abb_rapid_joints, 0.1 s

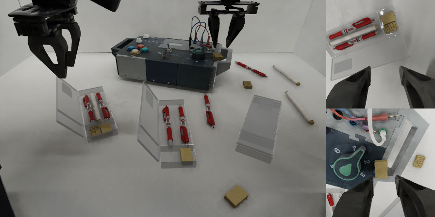R joints 16 30 -9 -1 70 15, 461 -160 132, -2 0 -100, 5 -100 0, 31. L joints -26 -11 41 5 59 59, 239 195 168, 2 6 -100, -100 -2 -2, 40. Camera -104 13 312, 81 0 -59, -1 -100 0
T_ROB_R: MoveAbsJ [16.0,29.8,-9.2,-1.3,69.7,14.7], vmax, fine, tool0;
T_ROB_R: g_MoveTo 31.3;
T_ROB_L: MoveAbsJ [-25.7,-10.6,41.2,5.1,59.3,59.5], vmax, fine, tool0;
T_ROB_L: g_MoveTo 39.7;

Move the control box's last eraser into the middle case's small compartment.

T_ROB_R: MoveAbsJ [16.6,29.5,-9.4,-1.4,69.5,14.9], vmax, fine, tool0;
T_ROB_R: g_MoveTo 31.0;
T_ROB_L: MoveAbsJ [-20.0,-11.9,42.4,2.8,58.7,65.8], vmax, fine, tool0;
T_ROB_L: g_MoveTo 39.4;
